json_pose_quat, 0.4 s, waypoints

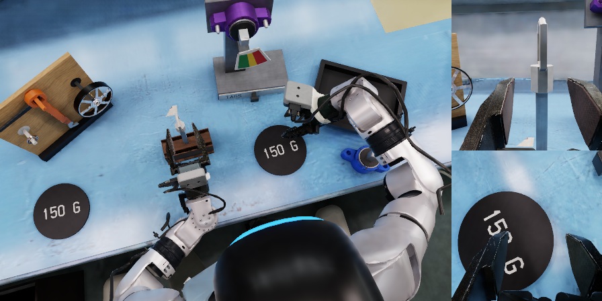R 299 -155 47, 9 58 -81, 90 -39 -19, 50. L 304 78 136, 94 4 34, 5 -100 -2, 44. Camera 80 40 720, 27 -6 -96, -23 -97 0
{"right": {"position": [0.299, -0.155, 0.047], "rotation": [0.238, -0.810, -0.497, -0.201], "gripper": 0.050}, "left": {"position": [0.304, 0.078, 0.136], "rotation": [0.025, -0.576, -0.007, -0.817], "gripper": 0.044}}

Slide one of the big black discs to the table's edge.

{"right": {"rotation": [0.238, -0.809, -0.498, -0.201]}, "left": {"position": [0.302, 0.077, 0.143], "rotation": [0.017, -0.568, -0.011, -0.823]}}
